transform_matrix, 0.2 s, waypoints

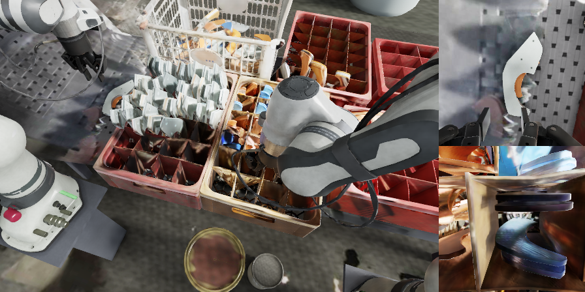R 238 -118 62, 0 -2 -100, 0 -100 2, 50. L 389 523 132, 0 0 -100, 15 -99 0, 44. Camera -98 -78 718, 51 16 -85, 30 -95 0
right matrix: 1.000 -0.004 -0.004 0.238 -0.004 -1.000 -0.017 -0.118 -0.004 0.017 -1.000 0.062; gripper: 0.050
left matrix: 0.989 0.150 -0.001 0.389 0.150 -0.989 0.000 0.523 -0.001 0.000 -1.000 0.132; gripper: 0.044

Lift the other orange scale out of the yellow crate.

right matrix: 1.000 -0.002 -0.004 0.236 -0.002 -1.000 0.002 -0.110 -0.004 -0.002 -1.000 0.067
